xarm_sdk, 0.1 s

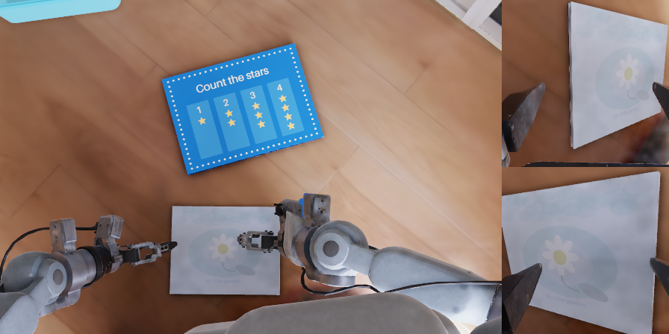R 221 19 60, 16 41 -90, -12 -89 -43, 94. L 233 220 75, 18 -62 -76, -10 -78 62, 91. Camera 122 48 1438, 18 -2 -98, -11 -99 0
right.set_servo_cartesian([220.6, 19.4, 59.9, -154.2, -5.2, -9.9])
right.set_gripper_position(788)
left.set_servo_cartesian([233.5, 219.8, 74.7, 141.0, -11.6, 2.3])
left.set_gripper_position(760)

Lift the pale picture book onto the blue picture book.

right.set_servo_cartesian([215.5, 11.7, 59.1, -156.7, -6.0, -9.7])
right.set_gripper_position(770)
left.set_servo_cartesian([233.3, 208.8, 72.6, 140.8, -11.6, 2.3])
left.set_gripper_position(763)
